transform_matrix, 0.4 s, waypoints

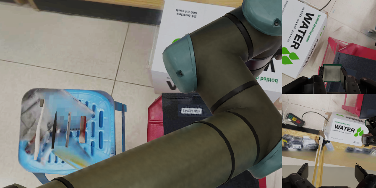R 377 -363 872, 50 0 -87, -2 100 -1, 88. L 412 -139 525, 0 0 -100, -97 -26 0, 33. Camera 146 -8 1285, 30 9 -95, 2 -100 -9
right matrix: -0.866 -0.017 0.499 0.377 -0.020 1.000 -0.001 -0.363 -0.499 -0.011 -0.866 0.872; gripper: 0.088
left matrix: 0.258 -0.966 0.000 0.412 -0.966 -0.258 0.001 -0.139 0.000 0.000 -1.000 0.525; gripper: 0.033

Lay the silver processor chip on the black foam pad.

left matrix: 0.014 -1.000 -0.002 0.296 -1.000 -0.014 0.006 -0.136 -0.006 0.002 -1.000 0.592; gripper: 0.000
